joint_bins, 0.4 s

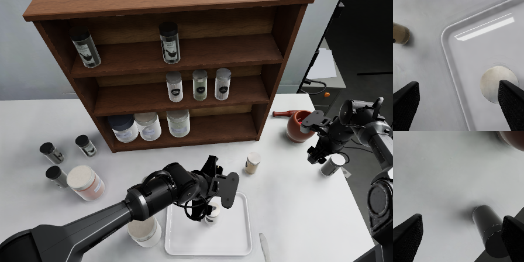R joints -9 104 -78 0 62 -51, 360 -401 133, 12 -4 -99, 56 -82 10, 74. L joints -49 99 -74 -3 42 61, 247 -59 150, 13 -42 -90, -88 36 -29, 74. Camera 9 -3 778, 58 -2 -81, -6 -100 -2

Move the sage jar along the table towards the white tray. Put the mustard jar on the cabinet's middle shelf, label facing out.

103 133 125 128 120 103 190 124 134 143 154 71 60 188
